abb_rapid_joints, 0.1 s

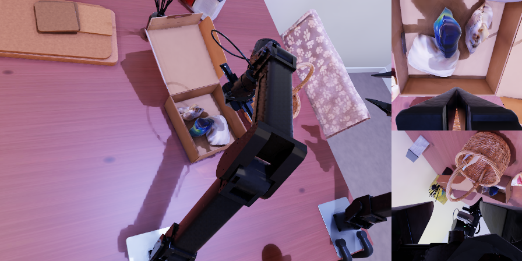R joints -27 93 93 -80 -60 -115, 340 -311 273, 47 73 -49, -83 17 -54, 67. L joints -31 114 102 -68 2 38, 363 92 130, 16 -10 -98, 92 38 11, 0. Camera 14 501 743, 37 -40 -84, -19 -91 36
T_ROB_R: MoveAbsJ [-27.0,93.0,93.4,-79.7,-59.8,-115.4], vmax, fine, tool0;
T_ROB_R: g_MoveTo 67.4;
T_ROB_L: MoveAbsJ [-30.9,114.1,102.2,-67.7,1.6,38.0], vmax, fine, tool0;
T_ROB_L: g_MoveTo 0.0;

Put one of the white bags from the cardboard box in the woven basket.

T_ROB_R: g_MoveTo 66.1;
T_ROB_L: MoveAbsJ [-29.6,116.4,105.6,-70.8,1.6,42.4], vmax, fine, tool0;
T_ROB_L: g_MoveTo 15.0;
